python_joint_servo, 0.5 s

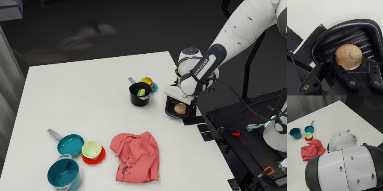R joints -13 21 -28 -143 29 159 79, 321 -331 15, 0 0 -100, 57 -82 0, 63. Camera 786 352 866, -26 -68 -69, -93 36 0
arm.servo_j([-0.220, 0.359, -0.493, -2.491, 0.510, 2.773, 1.378])
arm.gripper.move(0.063)

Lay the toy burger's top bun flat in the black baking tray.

arm.servo_j([-0.226, 0.364, -0.487, -2.488, 0.514, 2.776, 1.373])
arm.gripper.move(0.078)
